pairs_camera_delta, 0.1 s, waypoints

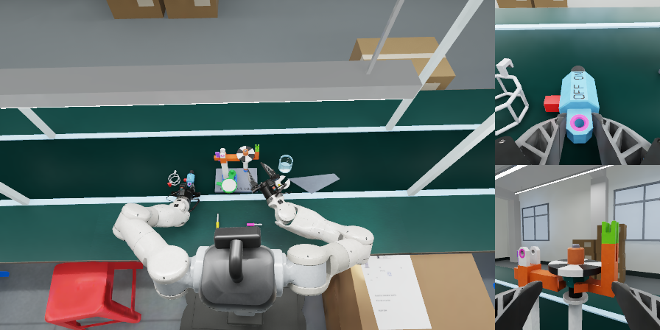R 35 17 1301, -51 -80 31, 86 -45 26, 70. L -314 107 1535, 6 -50 86, 100 4 -5, 22. Camera 1395, -1 -50 -86

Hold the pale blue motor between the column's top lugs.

R: position x=+0 y=+0 z=+0 rotation rx=-0.1 ry=+0.0 rz=-0.3 grip=+1 | L: position x=+0 y=-25 z=-43 rotation rx=-0.2 ry=+0.0 rz=-0.1 grip=-22
